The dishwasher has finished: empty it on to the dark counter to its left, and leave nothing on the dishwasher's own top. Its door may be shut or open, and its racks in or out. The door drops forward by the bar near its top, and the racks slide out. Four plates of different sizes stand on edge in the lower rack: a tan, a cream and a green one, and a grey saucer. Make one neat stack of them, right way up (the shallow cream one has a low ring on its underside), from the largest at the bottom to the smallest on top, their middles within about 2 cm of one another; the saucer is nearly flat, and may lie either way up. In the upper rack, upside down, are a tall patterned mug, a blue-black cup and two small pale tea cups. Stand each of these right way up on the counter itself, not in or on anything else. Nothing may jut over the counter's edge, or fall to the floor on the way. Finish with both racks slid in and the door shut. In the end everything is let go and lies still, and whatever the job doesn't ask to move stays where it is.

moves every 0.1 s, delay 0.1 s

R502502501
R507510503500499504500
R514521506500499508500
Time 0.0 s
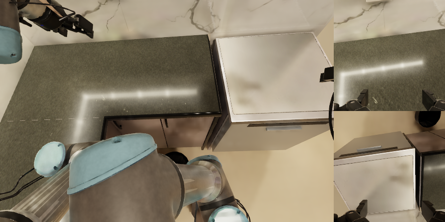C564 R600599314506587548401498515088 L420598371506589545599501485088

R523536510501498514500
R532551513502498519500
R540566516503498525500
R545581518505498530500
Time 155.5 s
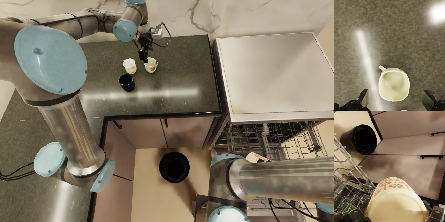C564 R591719283446561558452421538080 L462677417500600500475500403088

R480487514503502510490
R467478522504504517490
R455468530506506525490
R445456537506507532490
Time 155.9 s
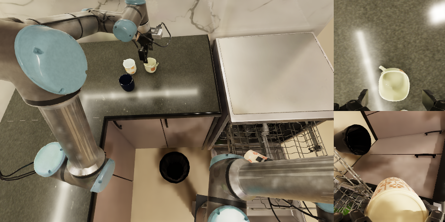C564 R587716286443556561458417537080 L462677417500600500475500403088

R439445542506509538490
R437435545505510544490
R438426545504511548490
R442420545502511551490
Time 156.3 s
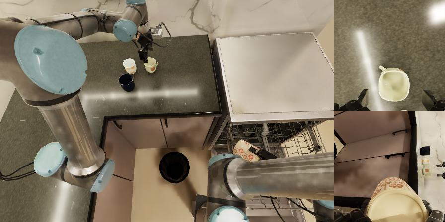C564 R571701297434529569493406533080 L462677417500600500475500403088

R448417543500511553490
R456416540498510554490
R464419537496510554490
R472424534494508552490
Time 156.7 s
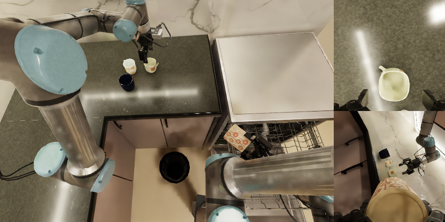C564 R561684306434502575532410531080 L462677417500600500475500403088

R479431530492507549490
R485440527492506544490
R490450522492504538490
R493461518493503531490
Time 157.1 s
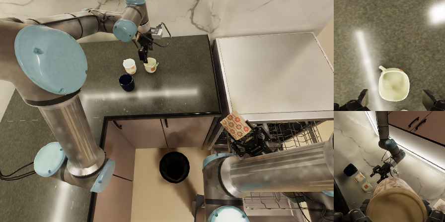C564 R556666314443480579567433531080 L462677417500600500475500403088

R496472513495502523490
R497483508496501515490
R498490504498500508490
R498495502499500504490
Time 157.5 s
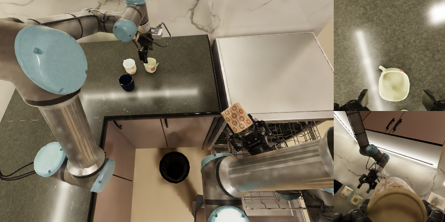C564 R555658318450471582581451532080 L462677417500600500475500403088

R498498501
R498499500
R498500500
R498500500
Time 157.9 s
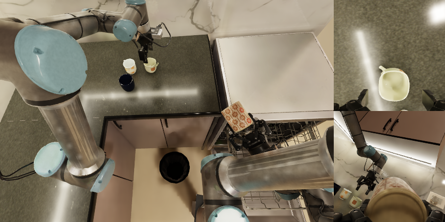C564 R555658318451471582582452532080 L462677417500600500475500403088

R498500500
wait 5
L503501497499502499500
L514503489496506497500
L530506476491512494500
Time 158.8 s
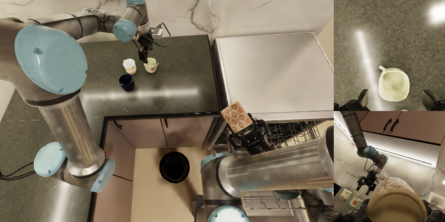C564 R554658318451471582582452532080 L462677417500600500474500403088

L549509459486519489500
L568509443481527484500
L584507425477533478500
L597501410473537473500
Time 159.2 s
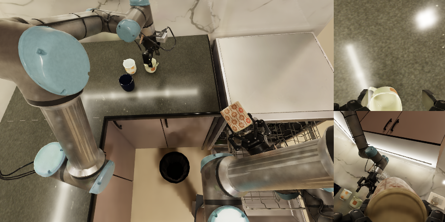C564 R554658318451471582582452532080 L475679406509599486457491410088

L577499427479529477500
L582492418477530474500
L587484410476530470500
L596475399474531465500
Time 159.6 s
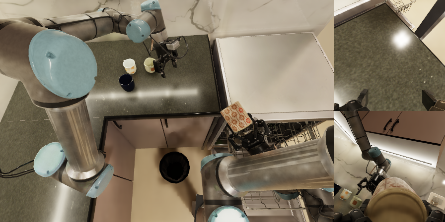C564 R554658318451471582582452532080 L492679388520591465435486426088

L576478418479524471500
L578471416478522468500
L578465416478519466500
L583458413477518463500
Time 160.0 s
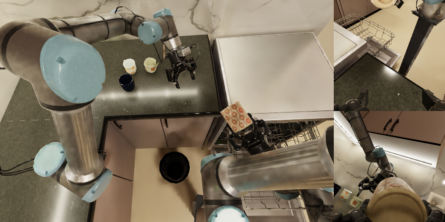C564 R554658318451471582582452532080 L514673363532572439415493447088

L584453415478515462500
L580452422480511463500
L573454433482507467500
L563460445485503471500
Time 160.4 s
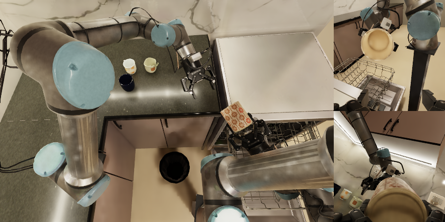C564 R554658318451471582582452532080 L534662342542547423410511458088

L551467458488501477500
L537476471492500484500
L524485483495499490500
L514492491497499494500
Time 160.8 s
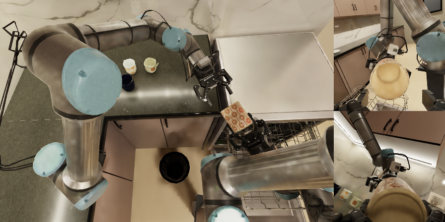C564 R554658318451471582582452532080 L545655332548531418413523457088

L508496496499500497500
L504498498
L502499500
hold
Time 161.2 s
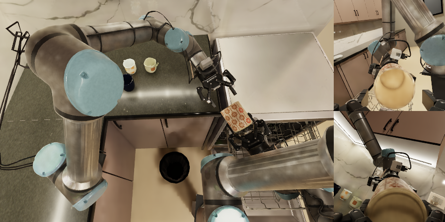C564 R554658318451471582582452532080 L546654331549529418413524456088

hold
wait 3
L502502495499498499500
L504505490497497498500
L506508486496496498500
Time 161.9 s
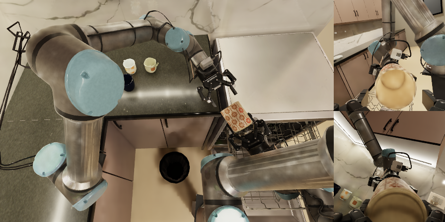C564 R554658318451471582582452532080 L547654331550528418414525456088

L505506487497497498500
L506505487498498498500
L506504487
L507504487
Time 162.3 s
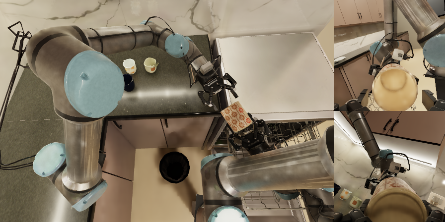C564 R554658318451471582582452532080 L548655328552526419415525453088

L507503487
L507503487
L507502488
L506502489
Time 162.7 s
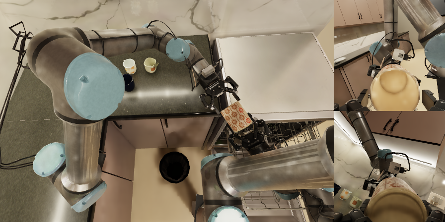C564 R554658318451471582582452532080 L550657325553525419415525453088

L506502490
L505502491
L505501492
L504501493
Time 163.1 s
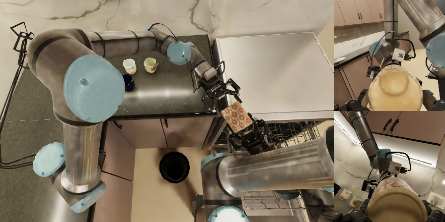C564 R554658318451471582582452532080 L552657322553525419415525453088

L503501493
L503501494
L503501494
L502501495
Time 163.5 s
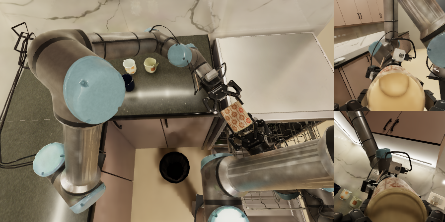C564 R554658318451471582582452532080 L552658321553525419415525453088

L502501495
L502501496
L502500496
L502500496
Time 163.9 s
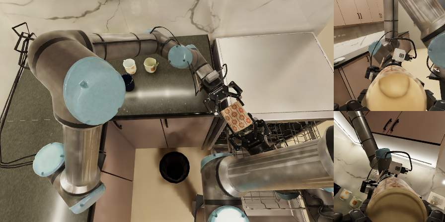C564 R554658318451471582582452532080 L553658320553525419415526453088

L502501496
L502501496
L501501496
L501501496
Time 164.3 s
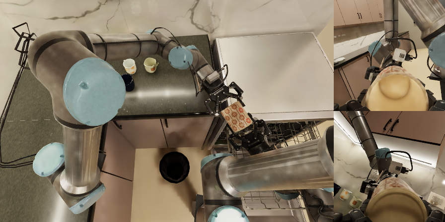C564 R554658318451471582582452532080 L554658319553525419415526453088

L501501496499499500500
L501501496
L501500497
L500500498
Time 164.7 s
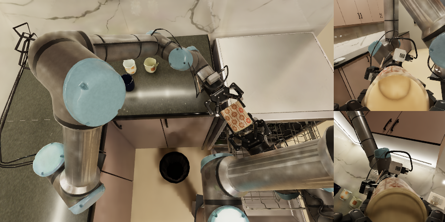C564 R554658318451471582582452532080 L554658319553525419416525453088

hold
hold
hold
L500499499500500501460
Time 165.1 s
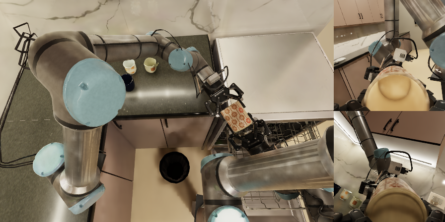C564 R554658318451471582582452532080 L554659318553525419416525452088

L500499499500500500460
L500499499500500500460
hold
L500500500500500500460
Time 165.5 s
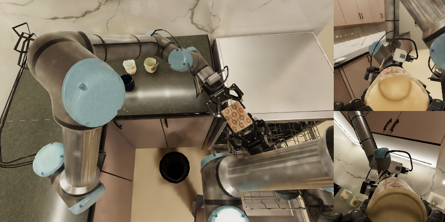C564 R554658318451471582582452532080 L554658318553525419416525452080

L500500500500500500460
L500501500500500500460
hold
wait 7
R500500500500500500514
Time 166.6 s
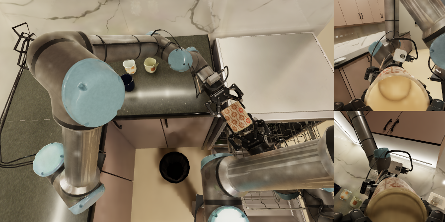C564 R554658318450471582582452532080 L554658318553525419416525452081

R500500500500500500508
R500500500500500500508
R500500500500500500508
R500500500500500500507
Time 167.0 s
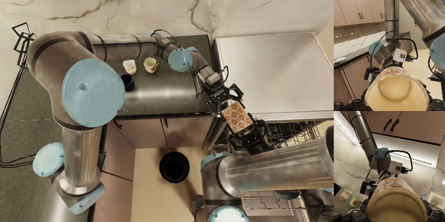C564 R554658318451471582582452532084 L554658318553525419416525452081

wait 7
R502501498 L499498503
R503502496 L497497505
R504502494 L496497507
R505503494 L495497508
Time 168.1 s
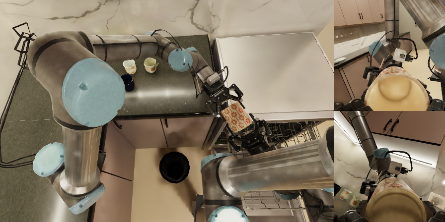C564 R554658318450471582582452532088 L554658318553524419416525452081

R504503493 L495497508
R504502494 L495497507
R504502494 L495497507
R503502495 L495498506
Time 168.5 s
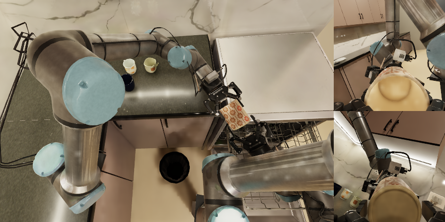C564 R556659316450471582582452532088 L553658320553524419416525452081

R503502495 L496498505
R503502496 L496498505
R503502496 L497497505
R503502496 L497497504
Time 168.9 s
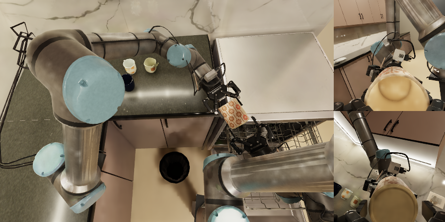C564 R556659315450471582582452532088 L552658321553524419416525452081

R502502496 L497497504
R502501497 L497498504
R502501497 L497498504
R502501497 L498498504
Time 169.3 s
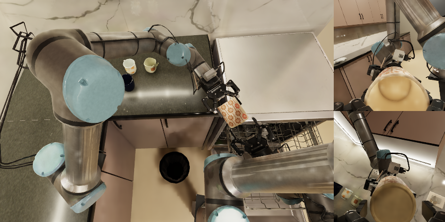C564 R557659314450471582582452532088 L551657322553524419416525452081

R502501497 L498497504
R502502497 L498497504
R502502497 L497498504
R502502497 L497498504
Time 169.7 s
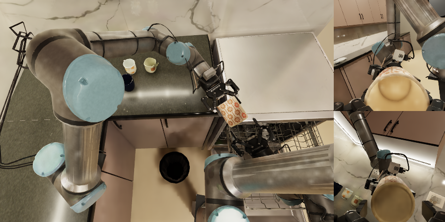C564 R557659313450471582582452532088 L551657323553524419416525452081

R502501497 L497498503
R501501498 L498498502
L499498501
hold
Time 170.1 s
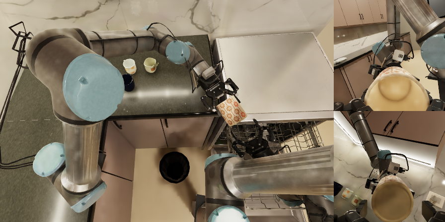C564 R558660313450471582582452532088 L550657324553524419416525452081

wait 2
L497500502501501501490
L489504504503501504490
L476511509506502508490
L461519515509503513490
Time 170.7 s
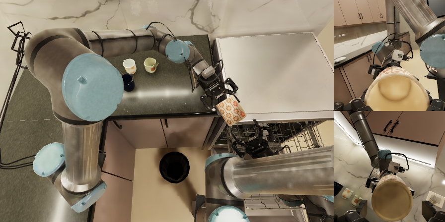C564 R558660313450471582582452532088 L549657324553526419415525453081

L445528522513503519490
L430536532518501525490
L417543544522498530490
L406548557526494535490
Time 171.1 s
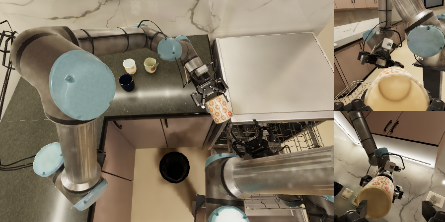C564 R558660313450471582582452532088 L538662330546541421411517457081

L397550570530489539490
L418538557524490531490
L413536565526485532490
L408531572528480533490
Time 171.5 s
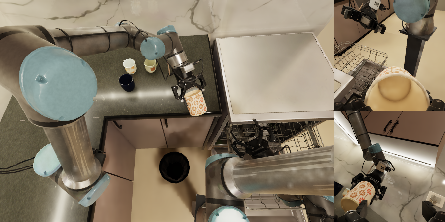C564 R558660313450471582582452532088 L516673344534569437411502454081

L397527582531475535490
L417519566525478528490
L413513569527475527490
L412506567527473526490
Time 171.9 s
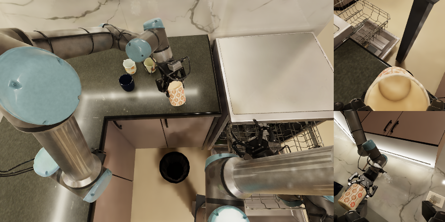C564 R558660313451471582582452532088 L492680364521591464422492437081

L409501567528471525490
L412496563527471523490
L423493553523474519490
L441493539518480514490
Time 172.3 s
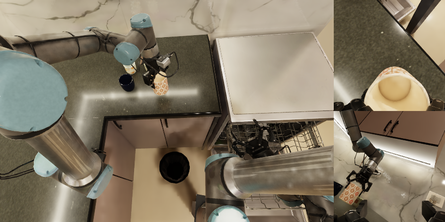C564 R558660313451471582582452532088 L474680379509599486438495422081

L461495524512487509490
L477497513507492506490
L488499506503496503490
L494500502
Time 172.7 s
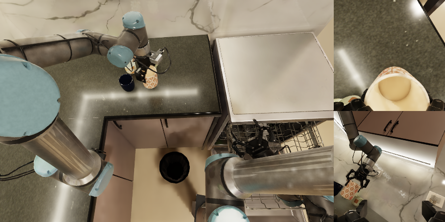C564 R558660313451471582582452532088 L463678387501600500450500414081

L498501501
hold
hold
hold
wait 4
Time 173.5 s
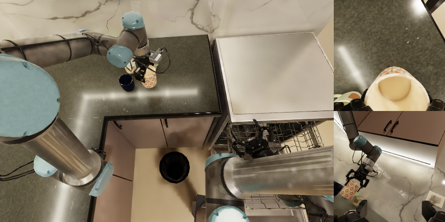C564 R558660313451471582582452532088 L462679387500600500450500413081

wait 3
L500504500
L500507500
L500510500
L500510499
L499510499
